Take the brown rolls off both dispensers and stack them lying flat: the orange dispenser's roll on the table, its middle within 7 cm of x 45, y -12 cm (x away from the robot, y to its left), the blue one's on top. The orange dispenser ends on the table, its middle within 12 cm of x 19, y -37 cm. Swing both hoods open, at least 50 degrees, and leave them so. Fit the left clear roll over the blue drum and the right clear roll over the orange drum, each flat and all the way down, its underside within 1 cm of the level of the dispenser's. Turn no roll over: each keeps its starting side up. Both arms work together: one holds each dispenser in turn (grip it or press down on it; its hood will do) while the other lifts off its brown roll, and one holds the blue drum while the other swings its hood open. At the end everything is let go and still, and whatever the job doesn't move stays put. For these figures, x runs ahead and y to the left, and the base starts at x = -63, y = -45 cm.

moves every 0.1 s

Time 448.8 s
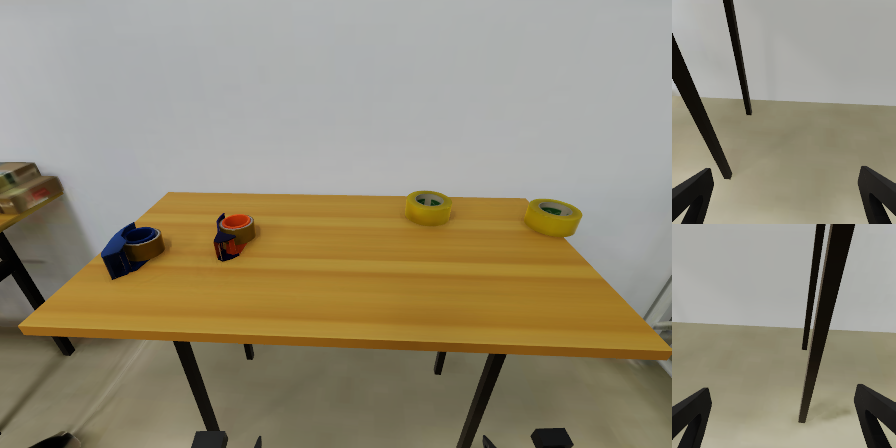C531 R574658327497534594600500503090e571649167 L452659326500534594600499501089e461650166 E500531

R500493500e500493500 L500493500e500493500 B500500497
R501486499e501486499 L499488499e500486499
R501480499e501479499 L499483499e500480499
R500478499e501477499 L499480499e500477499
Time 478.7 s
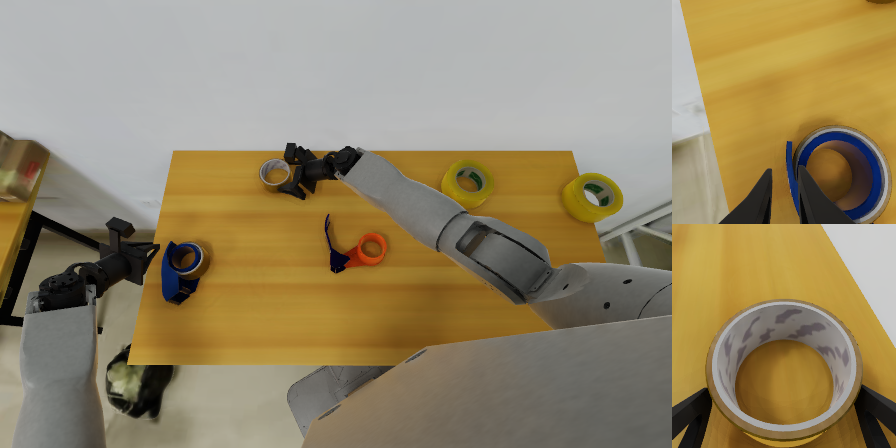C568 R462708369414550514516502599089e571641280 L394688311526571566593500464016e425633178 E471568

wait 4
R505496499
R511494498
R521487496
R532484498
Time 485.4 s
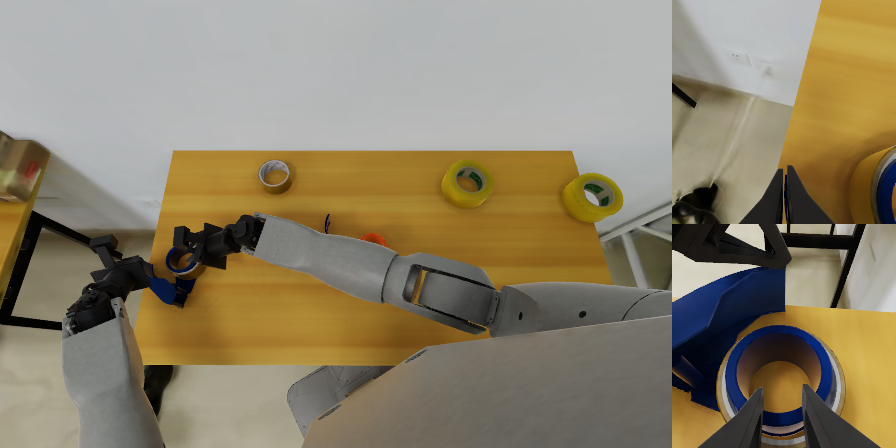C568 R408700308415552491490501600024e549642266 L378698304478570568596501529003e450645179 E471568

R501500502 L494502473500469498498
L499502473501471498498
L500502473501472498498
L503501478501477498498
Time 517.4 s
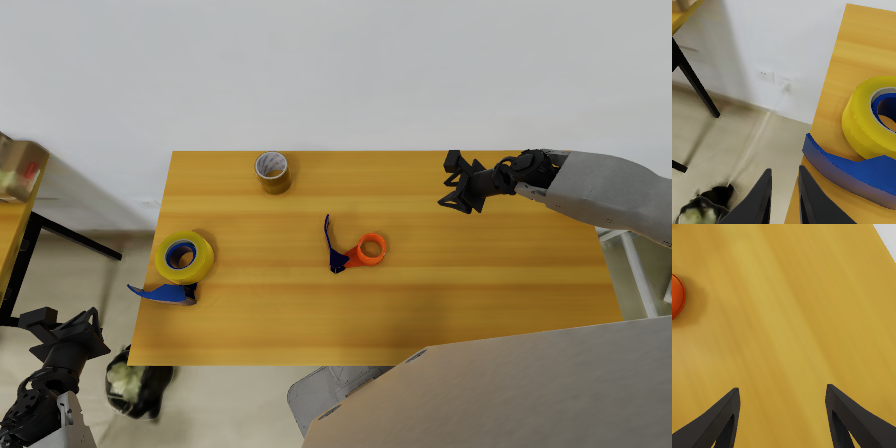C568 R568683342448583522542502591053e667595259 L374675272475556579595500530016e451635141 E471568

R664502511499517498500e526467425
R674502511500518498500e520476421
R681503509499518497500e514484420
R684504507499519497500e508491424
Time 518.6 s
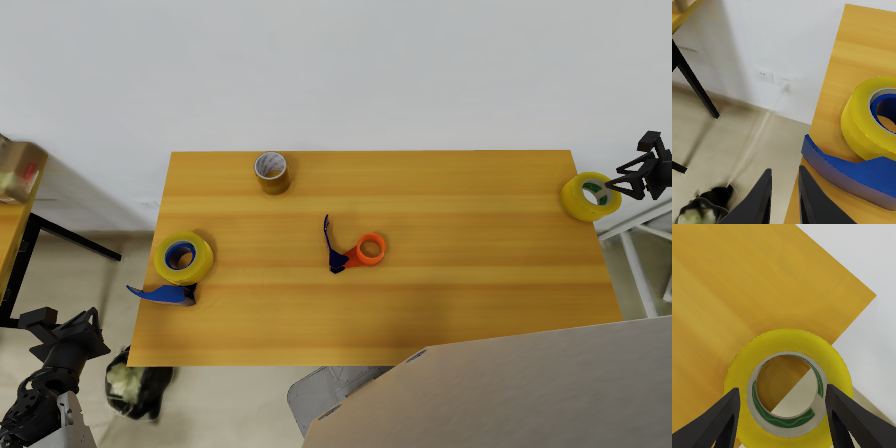C568 R675684353463584540574500568053e667598234 L374675272475556579595500530016e451635141 E471568

R547507505500506501500
R541508505500505500500e490515517
R521513511e486521519
R504520516
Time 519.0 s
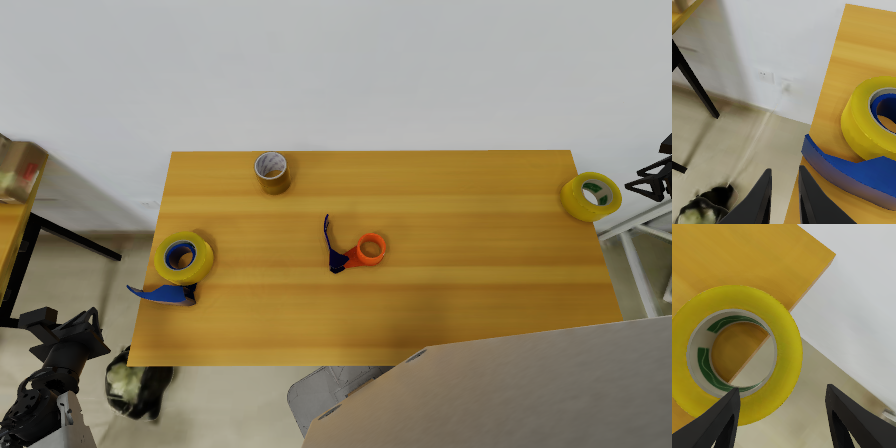C568 R689689354465584542577500563053e664603240 L374675272475556579595500530016e451635141 E471568

R495519513
R496514507
R501504504
R501500503
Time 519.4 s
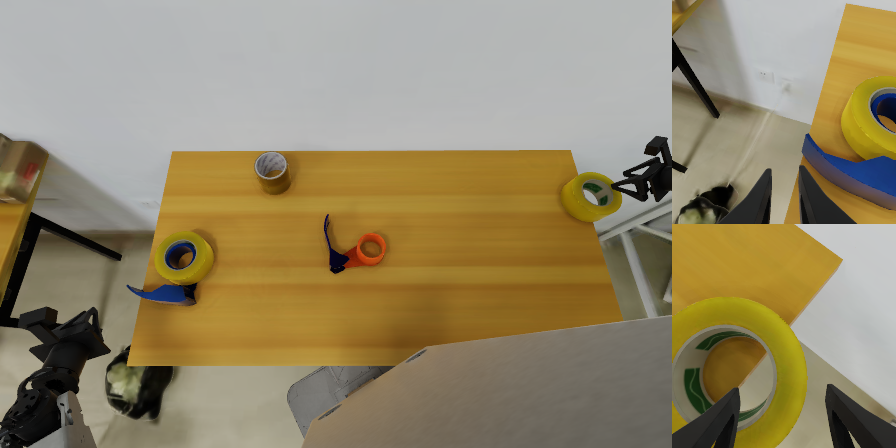C568 R687694357464583542577502563053e661607244 L374675272475556579595500530016e451635141 E471568

R500499502e497502500
R501499500
hold
hold
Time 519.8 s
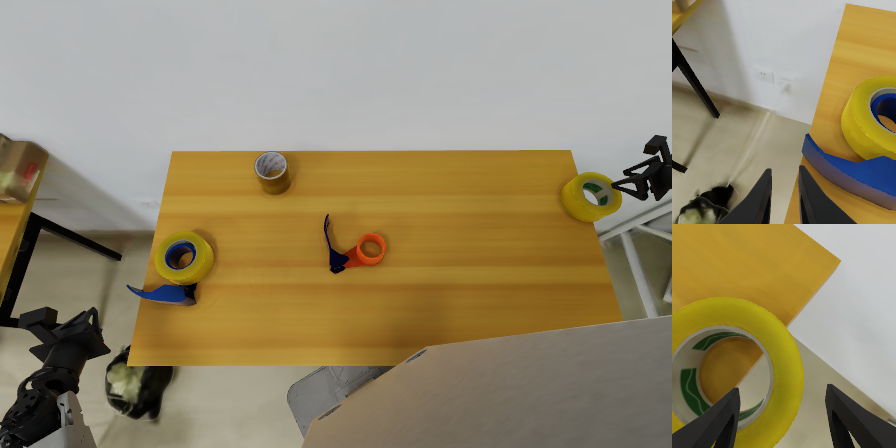C568 R687694357465584542577501564053e661607245 L374675272475556579595500530016e451635141 E471568

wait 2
R498506502499501500500
R496513504
R494519508
R493522511
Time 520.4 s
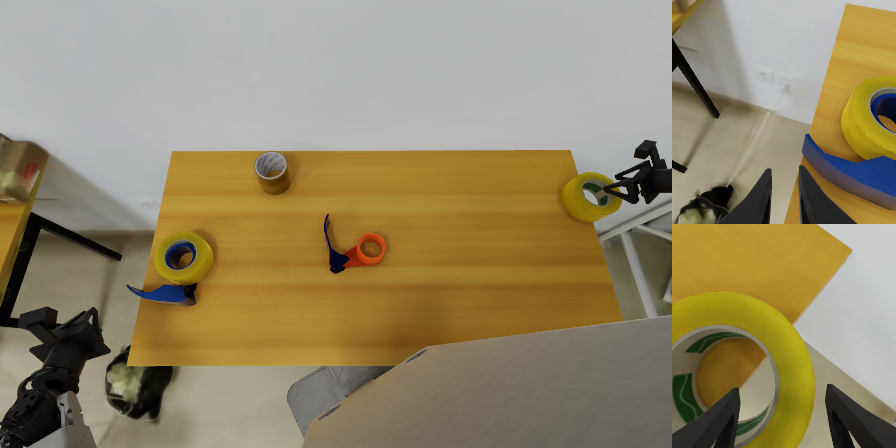C568 R686699357464584541578502563053e659609247 L374675272475556579595500530016e451635141 E471568

R495516512
R496510510
R499502508
R501498505
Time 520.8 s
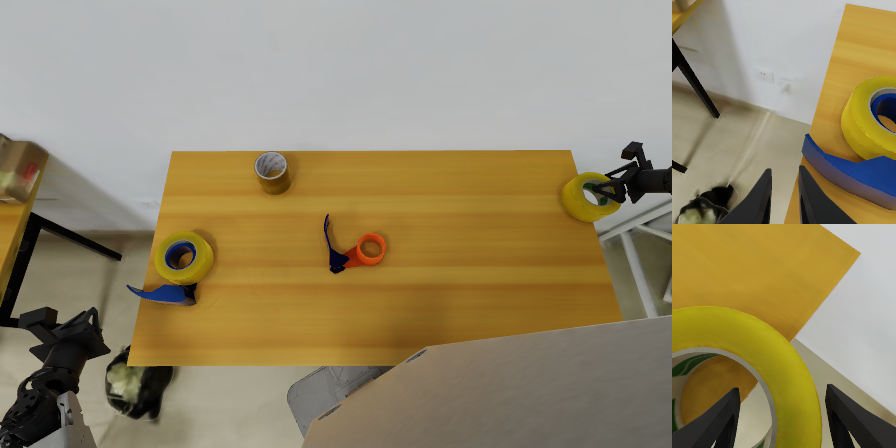C568 R683705361464583542578502563053e656612252 L374675272475556579595500530016e451635141 E471568

R501498502
R502498501
R502498501
R502498501
R501498501
R501498501
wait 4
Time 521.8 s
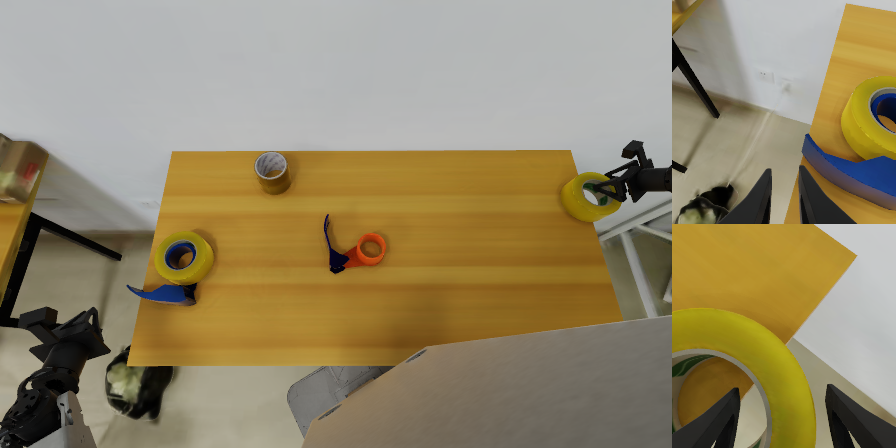C568 R684705361464583542578502563053e656612252 L374675272475556579595500530016e451635141 E471568

R500499500500500499460
R500499500500500499460
R500499499500500500460
R499499500500500500470
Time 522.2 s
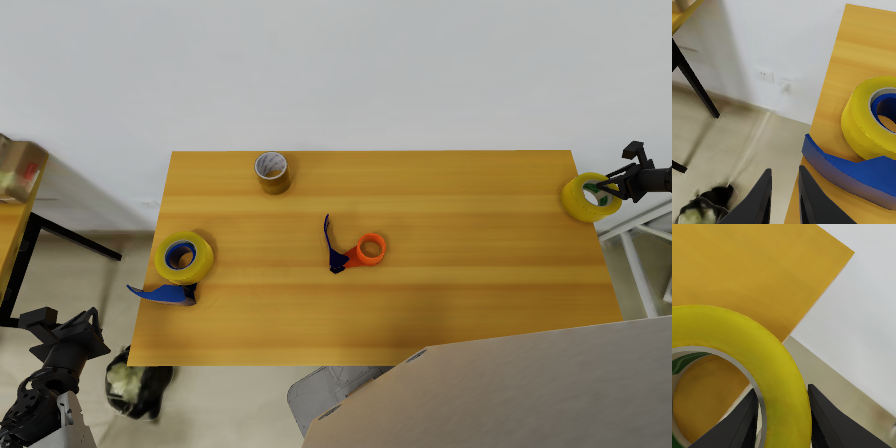C568 R684705361465584542578501563031e656612252 L374675272475556579595500530016e451635141 E471568

R499499500500500500470
R499499500500500500470
R498492499
R496485499
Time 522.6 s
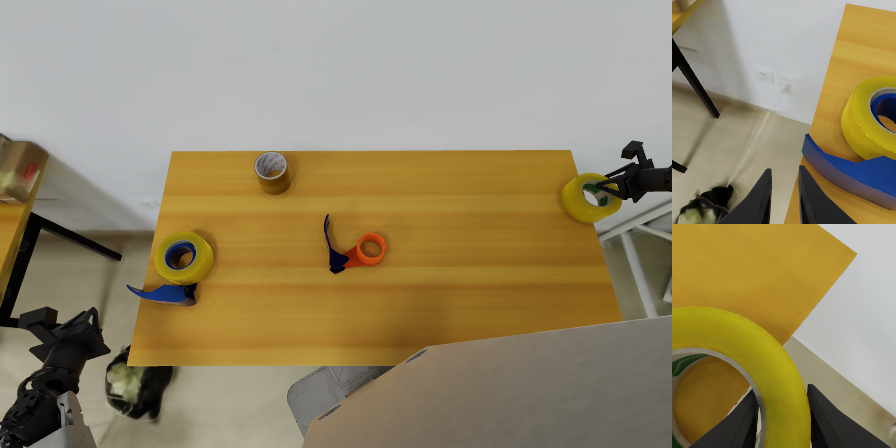C568 R683704360466584541578500563030e657611250 L374675272475556579595500530016e451635141 E471568

R492470498
R488456498
R475448497501498502490
R464449493501497502490
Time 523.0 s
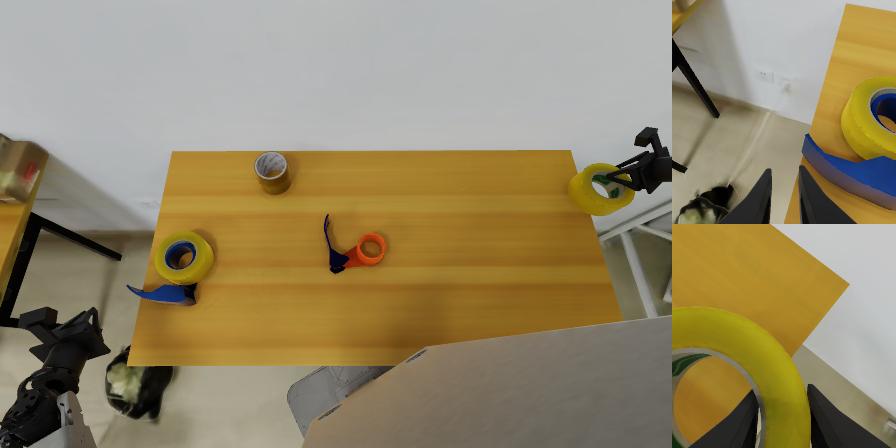C568 R678688359466584541577500563030e661607240 L374675272475556579595500530016e451635141 E471568

R446465487501495503490
R434480483502493504490e487514465
R429491482502492504490e479523469
R426493483502493505490
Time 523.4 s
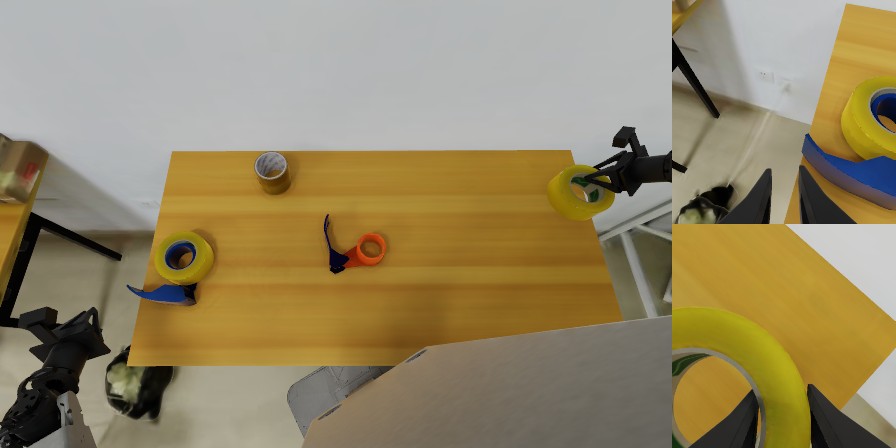C568 R654682353460583539571502570030e658610228 L374675272475556579595500530016e451635141 E471568

R425492485503493506490
R426489488503492504490
R429490487503492504490e479518483
R428491486503492504490e476520485
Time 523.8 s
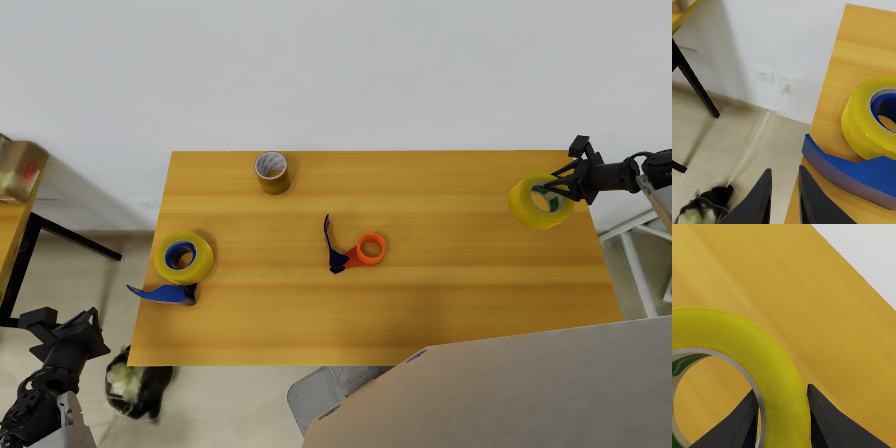C568 R626679347452580536563502578030e652615221 L374675272475556579595500530016e451635141 E471568

R426491487503493505490
R424491485502492505490
R427489487503491505490
R430487490504492504490e481515496
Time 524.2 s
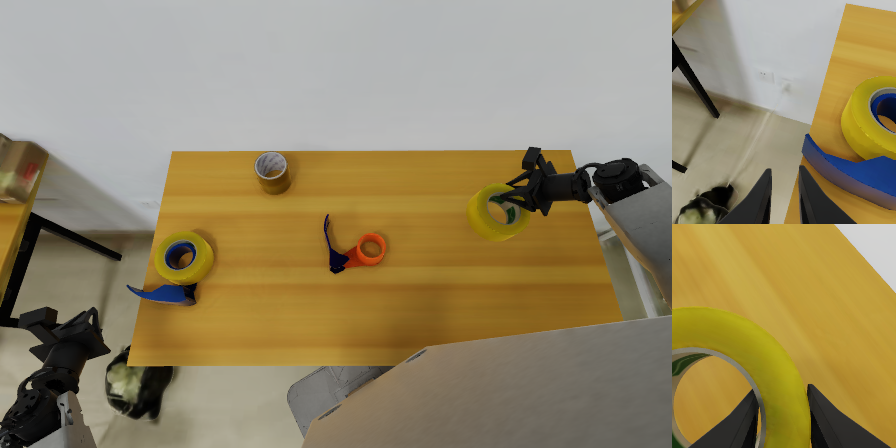C568 R601679340445577532554504584030e646620217 L374675272475556579595500530016e451635141 E471568

R428488489503492504490e479517498
R425488488503493505490
R425489488503492505490
R428488488503492505490
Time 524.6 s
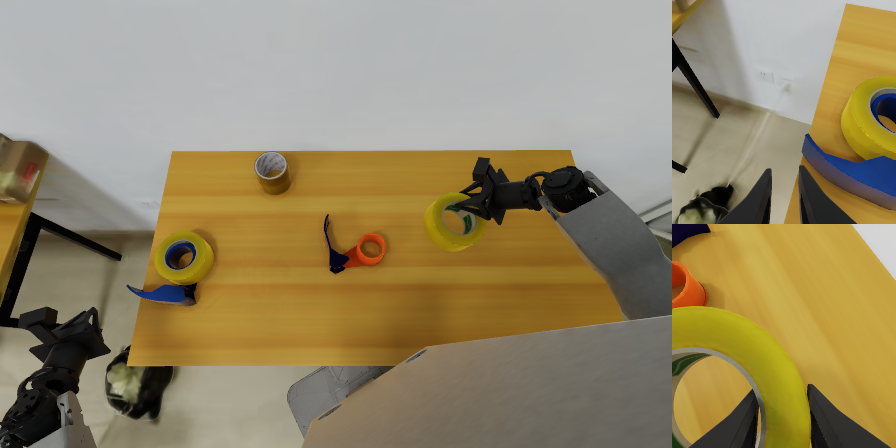C568 R569678334438574527543503590030e638627217 L374675272475556579595500530016e451635141 E471568

R429487490503492505490
R428487490503492505490
R430487491503493504490
R432486491503493504490
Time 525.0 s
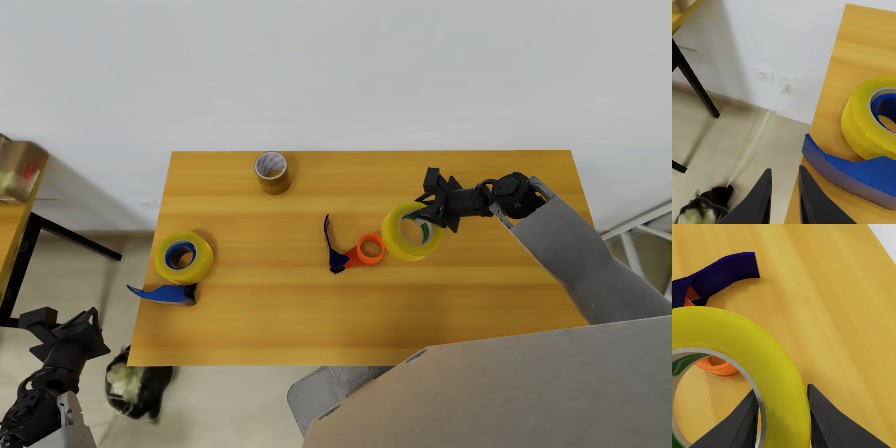C568 R542676328433571521533503594030e632632221 L374675272475556579595500530016e451635141 E471568

R444489493503494504490
R453492496503495504490
R471506499502498503490
R482517501
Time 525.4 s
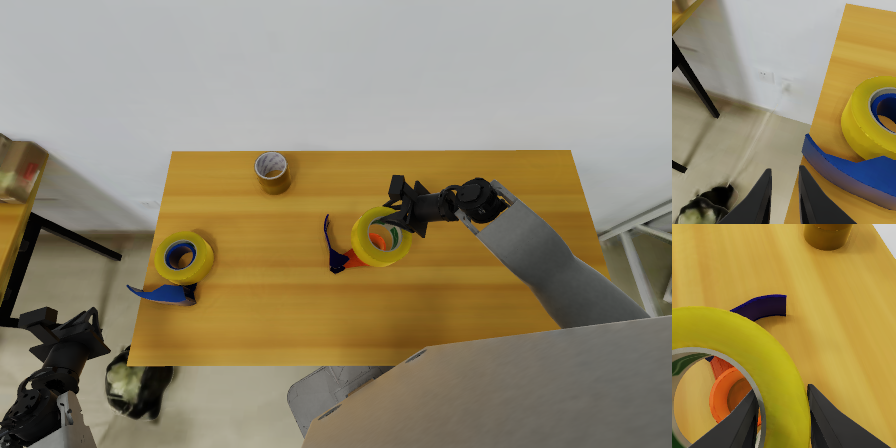C568 R527677325429568519527501596030e626636224 L374675272475556579595500530016e451635141 E471568

R492517501e496502503
R497513501e500500504
R497501502
R498496503
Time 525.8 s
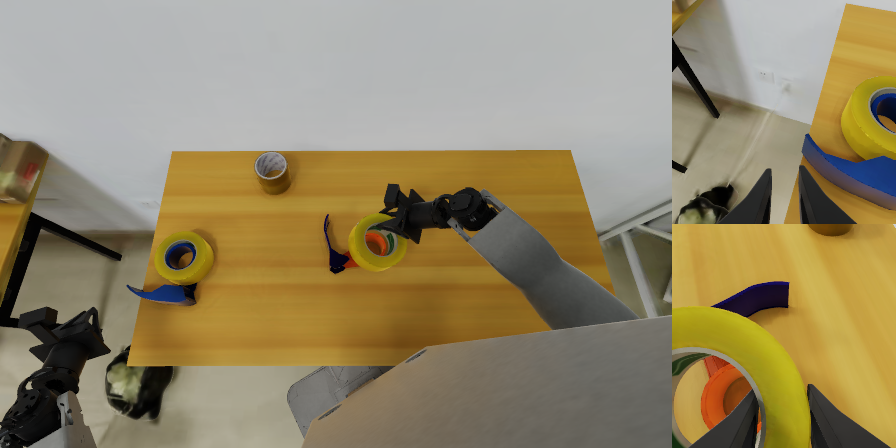C568 R526684325430569519528502596030e625637224 L374675272475556579595500530016e451635141 E471568

R497494503
R496493503
R497494502
R499496501
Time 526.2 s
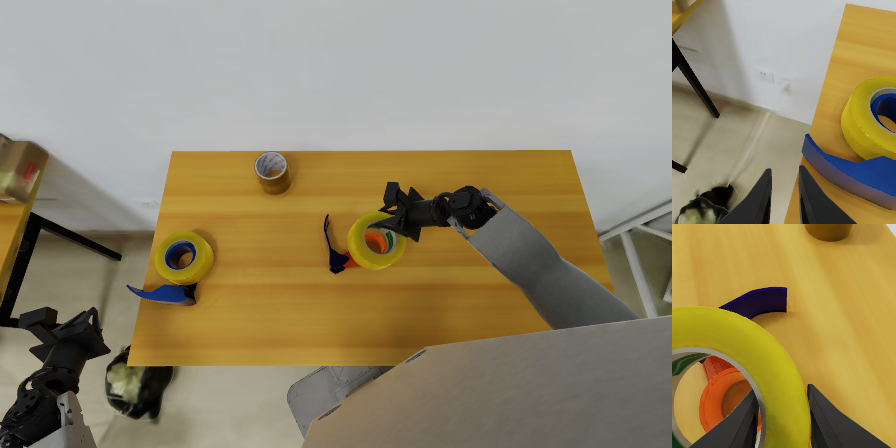C568 R526683325429568520528501596030e624637225 L374675272475556579595500530016e451635141 E471568

R499497500
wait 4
R504503500499499501490
R509506501499499502490
R511515502499500502490
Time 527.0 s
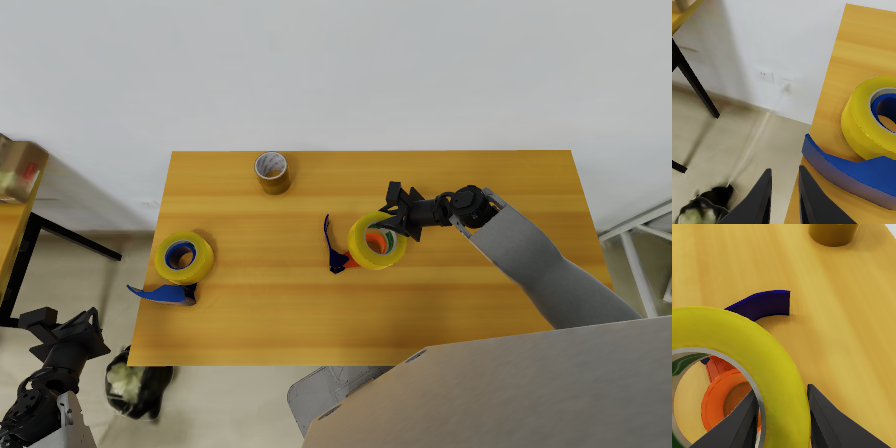C568 R526683326427566518526502596030e625637225 L374675272475556579595500530016e451635141 E471568

R510523502
R502522500498501498490
R496515501498501496490
R491509502498500494490
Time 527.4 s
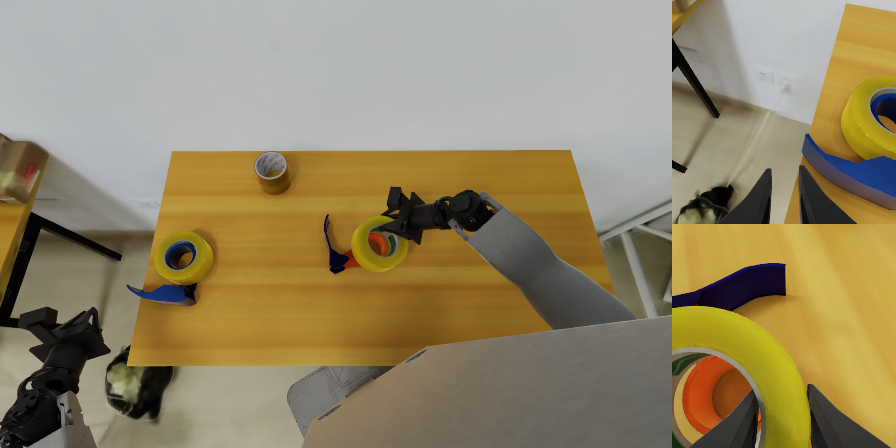C568 R527691326429568517527504596030e624637226 L374675272475556579595500530016e451635141 E471568

R491507505498500493490
R494508505498501489490
R497510504497501486490
R498511504497500488490
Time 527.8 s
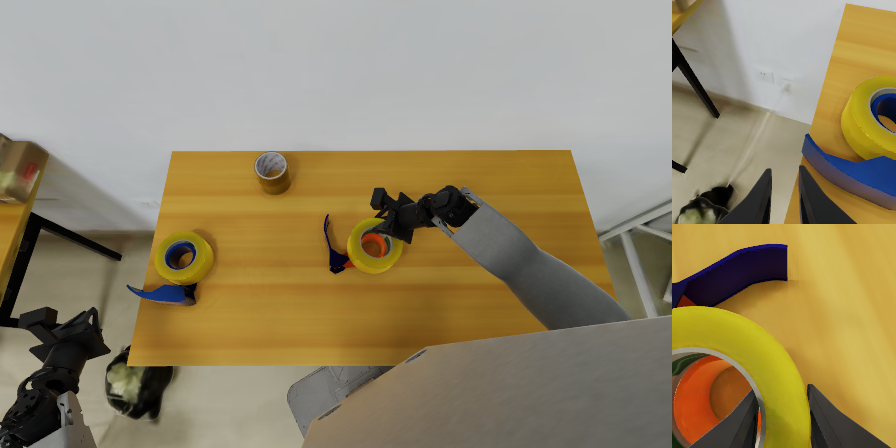C568 R525694326439578515528504596030e622639231 L374675272475556579595500530016e451635141 E471568

R498511505498500490490
R501513504499500494490
R503512503500501497490
R502508500
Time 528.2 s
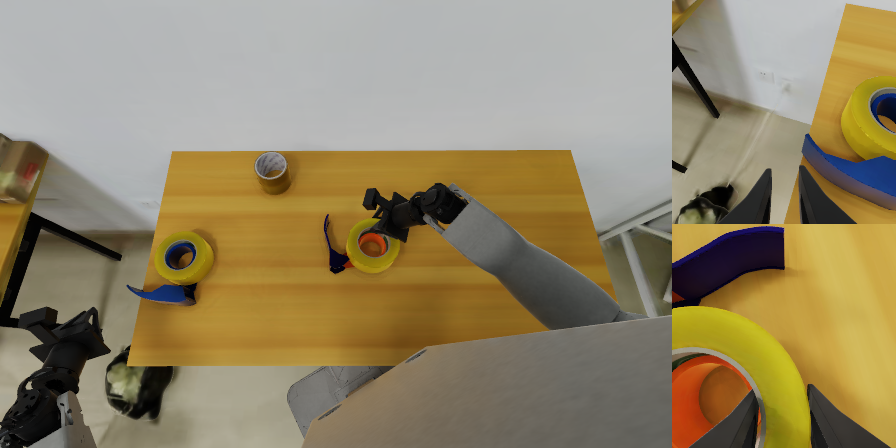C568 R524698327445582513528503596030e621640236 L374675272475556579595500530016e451635141 E471568

R501504499
R501502499
hold
hold
hold
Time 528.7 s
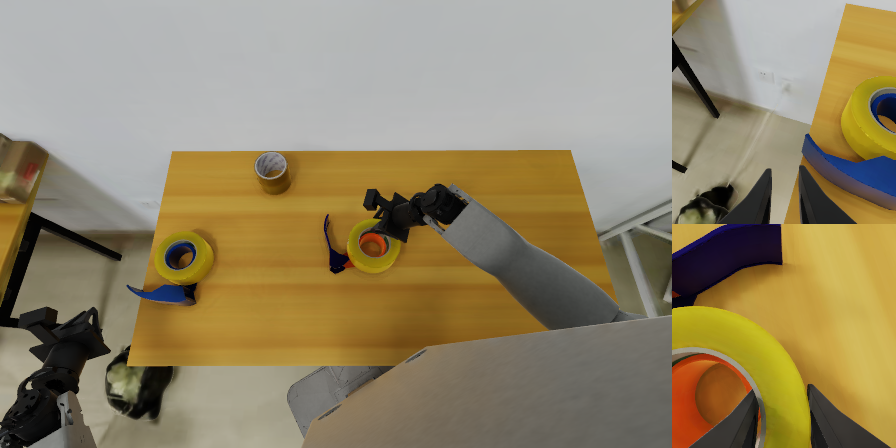C568 R525699327445583513528503596030e621640236 L374675272475556579595500530016e451635141 E471568

hold
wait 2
R500499500500500500521
R500499500500500500521
R500499500500500500519
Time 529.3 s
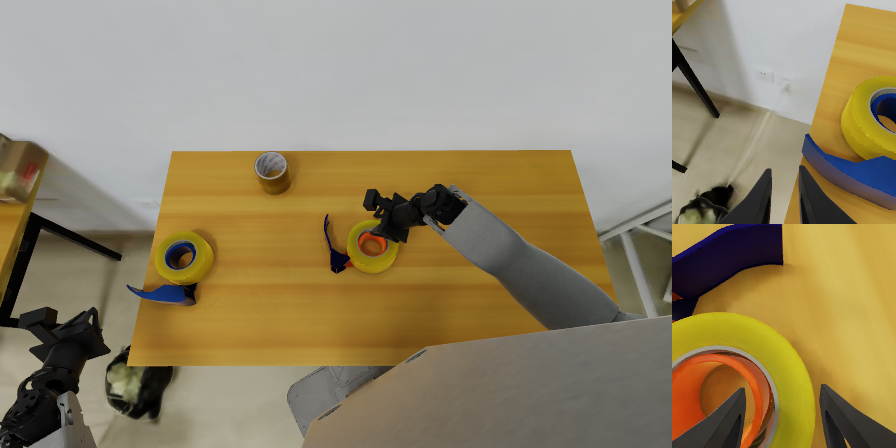C568 R524699327445583513528503596048e621640235 L374675272475556579595500530017e451635141 E471568

hold
hold
hold
hold
R500492500
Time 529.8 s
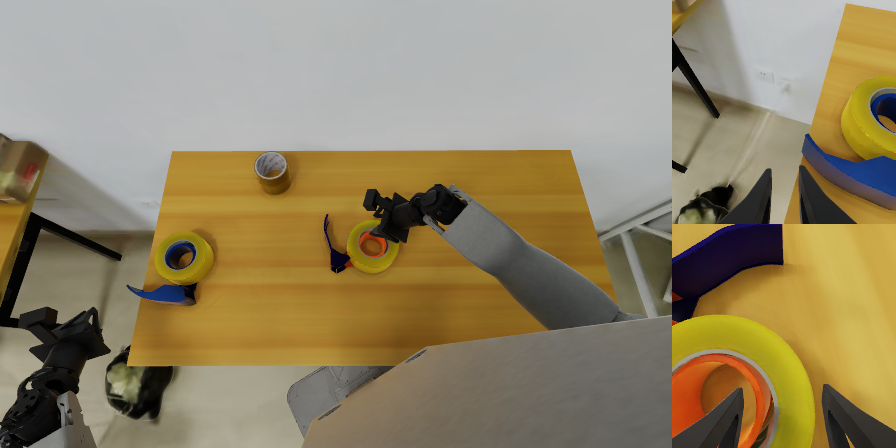C568 R524699327445583513528503596049e621640235 L374675272475556579595500530017e451635141 E471568

R500485500
R503469499
R508457499501499501500
R523453498503498504500
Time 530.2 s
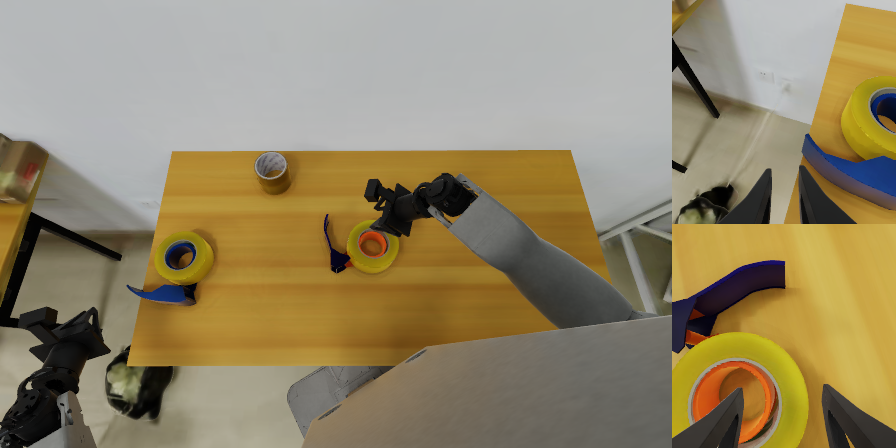C568 R524685328442581514527503596049e624638235 L374675272475556579595500530017e451635141 E471568

R536460492503498506500
R539473486503498505500
R535481483502498504500
R523487487501498503500
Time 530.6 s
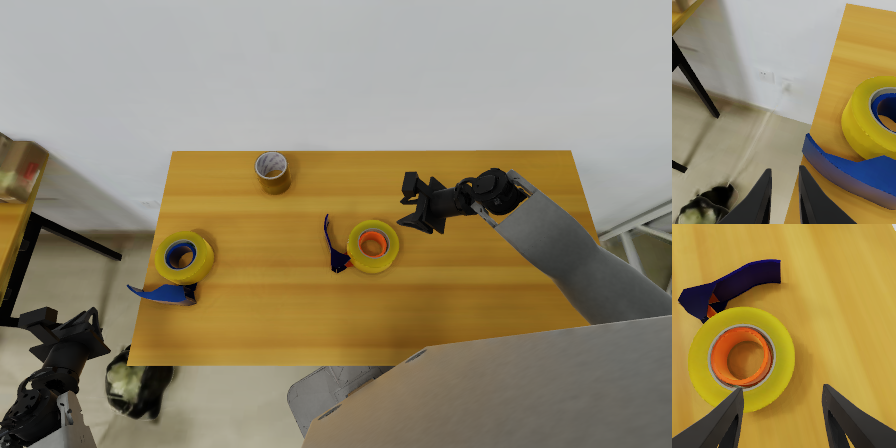C568 R537675325437576516526501597049e634632228 L374675272475556579595500530017e451635141 E471568

R514491492501498503500
R507496498e502497493
R502497499
hold
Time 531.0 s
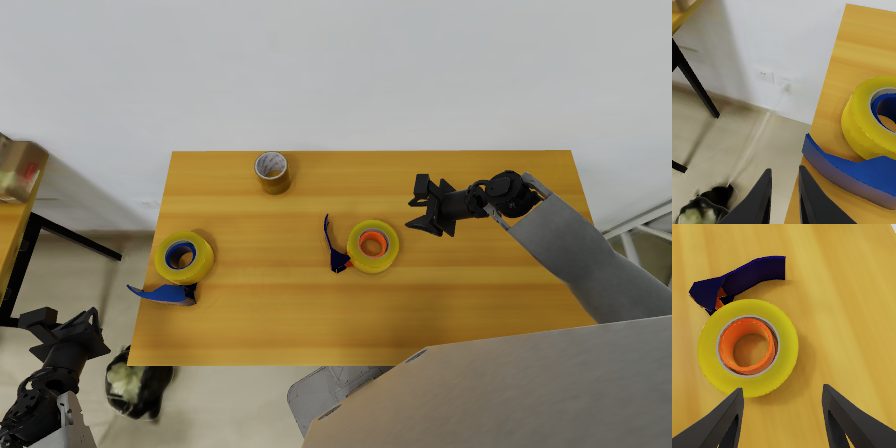C568 R541673323435574515524501597049e637629224 L374675272475556579595500530017e451635141 E471568

hold
hold
hold
hold
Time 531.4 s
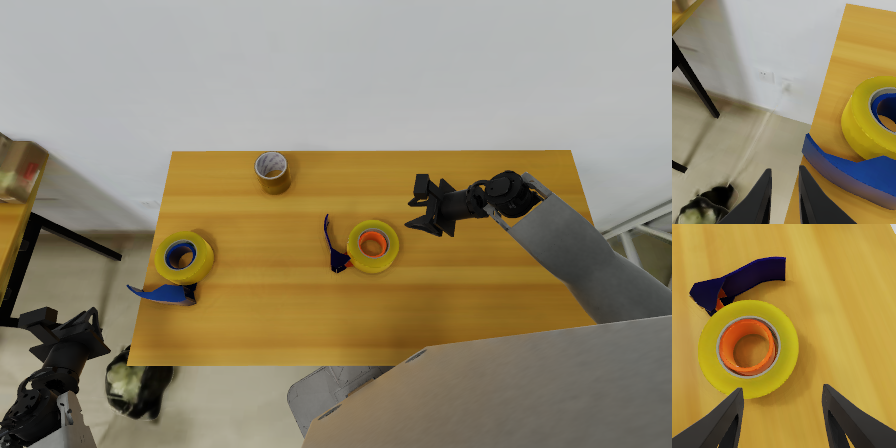C568 R541673323435574516524501597049e637629224 L374675272475556579595500530017e451635141 E471568

hold
hold
hold
hold
